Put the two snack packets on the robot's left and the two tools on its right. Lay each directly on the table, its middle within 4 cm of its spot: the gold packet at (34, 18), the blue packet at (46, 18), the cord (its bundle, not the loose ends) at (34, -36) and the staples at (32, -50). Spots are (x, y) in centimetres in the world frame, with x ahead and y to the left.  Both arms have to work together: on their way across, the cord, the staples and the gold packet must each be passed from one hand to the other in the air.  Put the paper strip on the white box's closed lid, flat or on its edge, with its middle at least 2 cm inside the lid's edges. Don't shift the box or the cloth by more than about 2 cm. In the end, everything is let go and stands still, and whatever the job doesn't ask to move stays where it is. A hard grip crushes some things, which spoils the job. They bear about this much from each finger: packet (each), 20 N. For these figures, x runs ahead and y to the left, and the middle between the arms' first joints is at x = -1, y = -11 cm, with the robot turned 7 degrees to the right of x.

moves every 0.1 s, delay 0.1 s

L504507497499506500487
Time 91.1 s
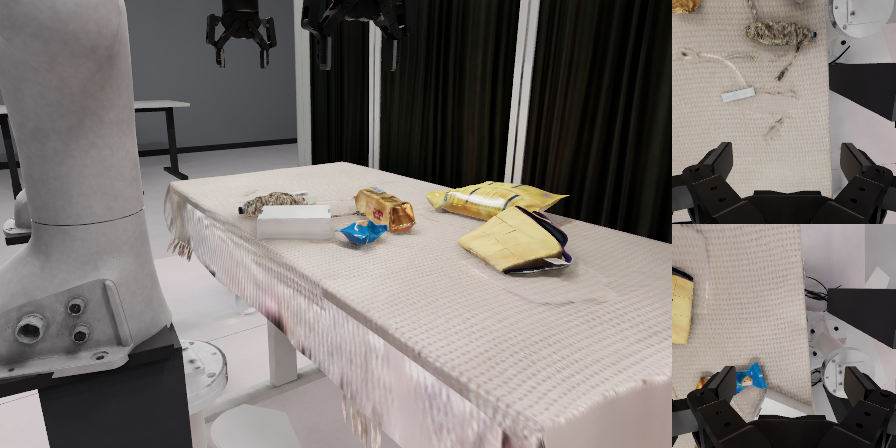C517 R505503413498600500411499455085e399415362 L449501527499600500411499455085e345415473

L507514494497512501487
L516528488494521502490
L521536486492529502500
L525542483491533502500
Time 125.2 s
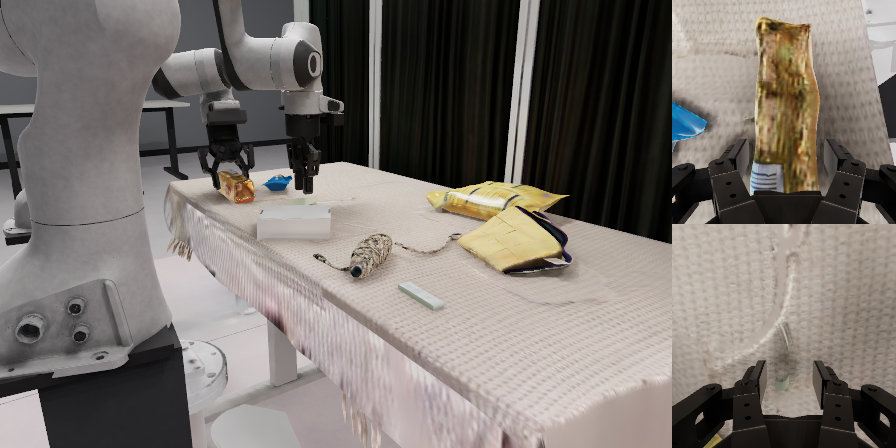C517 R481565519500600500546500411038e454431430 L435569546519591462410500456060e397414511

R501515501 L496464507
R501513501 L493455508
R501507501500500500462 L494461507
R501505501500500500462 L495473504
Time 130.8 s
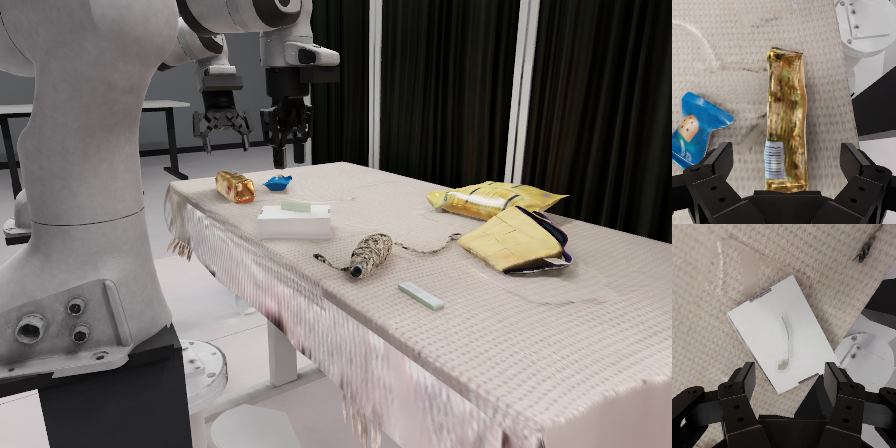C517 R478541469500600500452500412064e435408385 L433550550519591462410500456085e378409502

R500501500500500500521
R499501501500500500513
hold
hold
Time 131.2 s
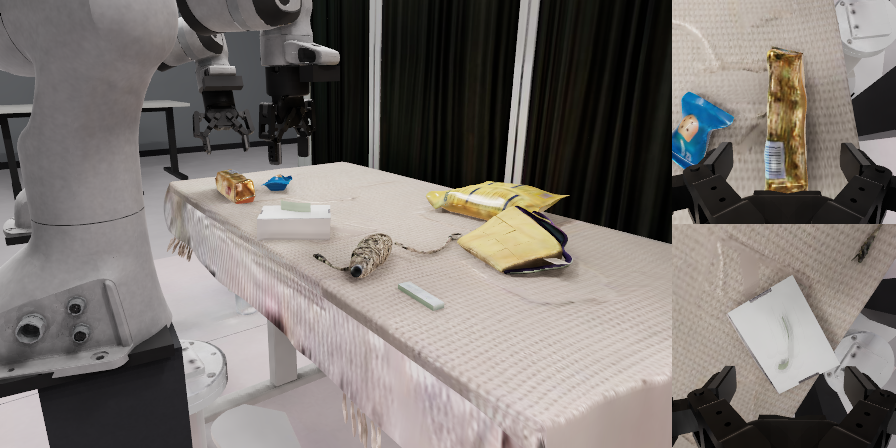C517 R478541469500600500452500412085e435408385 L433550550519591462410500456085e378409502

hold
hold
hold
hold
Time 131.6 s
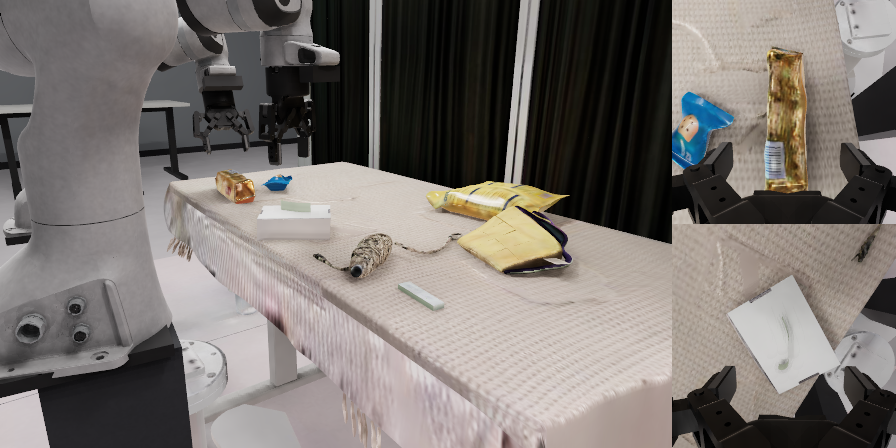C517 R478541469500600500452500412085e435408385 L433550550519591462410500456085e378409502

hold
hold
hold
hold
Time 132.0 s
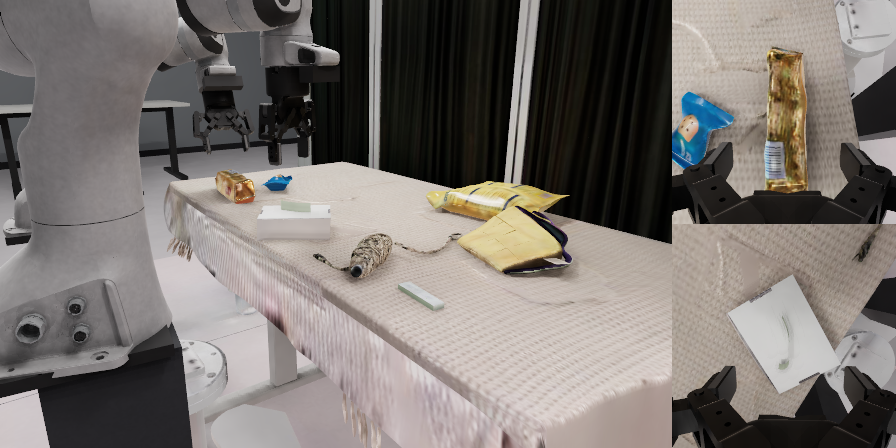C517 R478541469500600500452500412085e435408386 L433550550519591462410500456085e378409502

hold
hold
hold
hold
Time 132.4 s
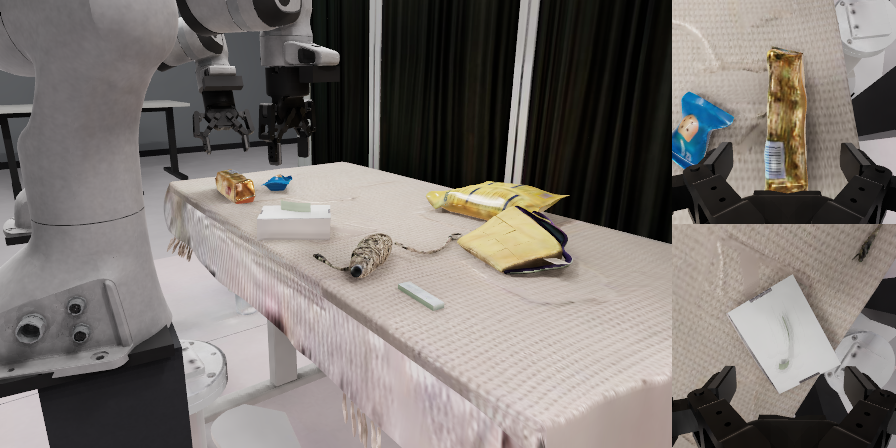C517 R478541469500600500452500412085e435408386 L433550550519591462410500456085e378409502

done
